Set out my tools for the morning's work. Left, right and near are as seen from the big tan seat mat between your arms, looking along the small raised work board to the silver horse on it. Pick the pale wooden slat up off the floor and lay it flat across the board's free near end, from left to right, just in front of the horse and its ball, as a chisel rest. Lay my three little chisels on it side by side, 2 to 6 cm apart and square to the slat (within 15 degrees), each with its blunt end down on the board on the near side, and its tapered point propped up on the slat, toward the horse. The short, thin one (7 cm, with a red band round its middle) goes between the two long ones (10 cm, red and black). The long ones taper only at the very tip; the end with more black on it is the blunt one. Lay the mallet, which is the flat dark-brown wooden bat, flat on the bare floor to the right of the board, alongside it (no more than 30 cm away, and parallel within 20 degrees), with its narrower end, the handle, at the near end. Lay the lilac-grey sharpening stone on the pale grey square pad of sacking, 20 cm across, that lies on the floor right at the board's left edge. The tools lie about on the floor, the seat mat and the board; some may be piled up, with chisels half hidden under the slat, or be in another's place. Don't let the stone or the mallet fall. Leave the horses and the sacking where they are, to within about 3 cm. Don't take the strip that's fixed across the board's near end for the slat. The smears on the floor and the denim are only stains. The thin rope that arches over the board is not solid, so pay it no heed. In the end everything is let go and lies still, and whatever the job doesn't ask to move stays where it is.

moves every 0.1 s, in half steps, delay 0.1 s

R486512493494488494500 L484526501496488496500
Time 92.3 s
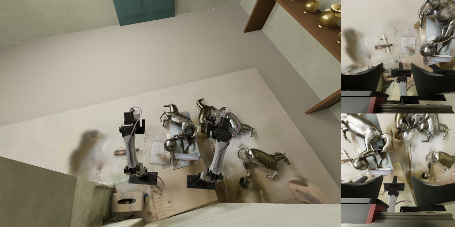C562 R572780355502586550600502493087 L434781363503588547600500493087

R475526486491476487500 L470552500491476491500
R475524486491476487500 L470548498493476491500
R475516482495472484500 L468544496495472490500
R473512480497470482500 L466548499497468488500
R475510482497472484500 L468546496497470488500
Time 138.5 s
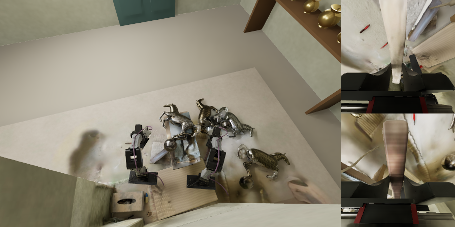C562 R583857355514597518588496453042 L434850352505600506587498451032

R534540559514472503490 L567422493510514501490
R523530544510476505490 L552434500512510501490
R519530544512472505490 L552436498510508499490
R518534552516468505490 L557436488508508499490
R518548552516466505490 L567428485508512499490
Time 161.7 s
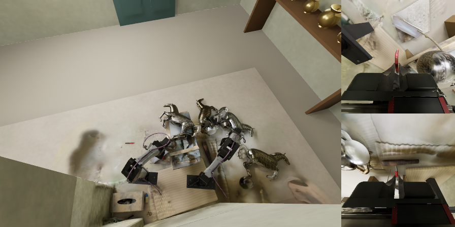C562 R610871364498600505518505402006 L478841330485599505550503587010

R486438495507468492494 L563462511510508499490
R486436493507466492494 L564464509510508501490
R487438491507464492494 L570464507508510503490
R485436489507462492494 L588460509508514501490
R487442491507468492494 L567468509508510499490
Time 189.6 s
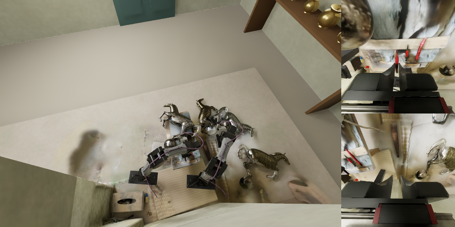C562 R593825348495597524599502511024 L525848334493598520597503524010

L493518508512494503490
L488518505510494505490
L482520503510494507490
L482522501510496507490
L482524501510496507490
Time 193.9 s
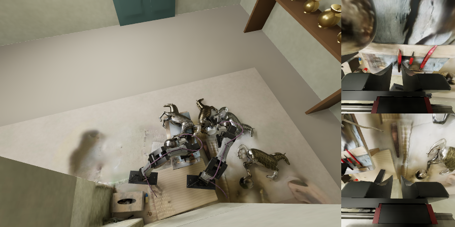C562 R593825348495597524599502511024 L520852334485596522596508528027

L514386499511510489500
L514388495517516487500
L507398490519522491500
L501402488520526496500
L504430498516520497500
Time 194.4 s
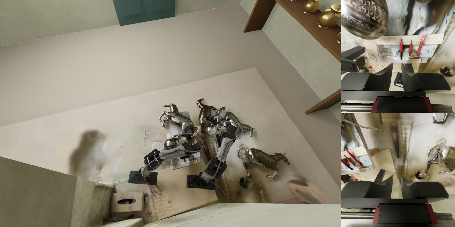C562 R593825348495597524599502511024 L519834330489595530598505520027

L510454505512514495500
L509476511506508496500
L507482509504506496500
L510482507502504496500
L508482507
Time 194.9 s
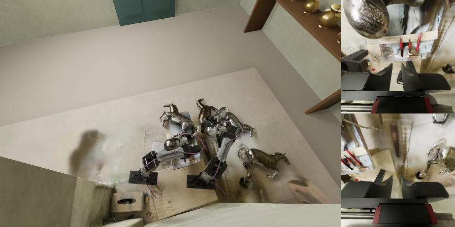C562 R593825348495597524599502511024 L519830330491593534599504516027

L510482507502504496500
L510482505502504496500
L510482505502504496500
L510482505502504496500
L510482505502504496500
L510482505502504496500
L510484505
L506490504
L502494502
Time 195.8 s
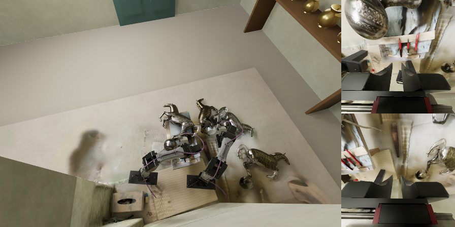C562 R593825348495597524599502511024 L520828331492593535599503515027

L502496500
L502496500
L502496500
L502496500
L502496500
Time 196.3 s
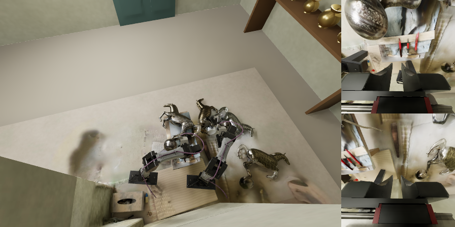C562 R593825348495597524599502511024 L520828331492593535599503514027

L502496502
L502496500
hold
hold
hold
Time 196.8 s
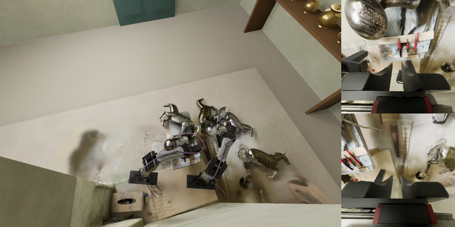C562 R593825348495597524599502511024 L520828331493593535599502514027

hold
hold
hold
hold
hold
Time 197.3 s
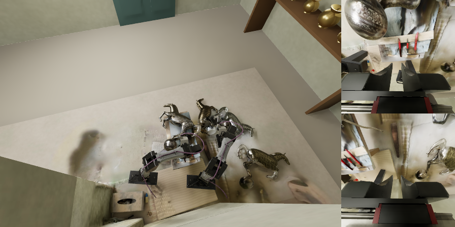C562 R593825348495597524599502511024 L520828331493593536599502514027

done
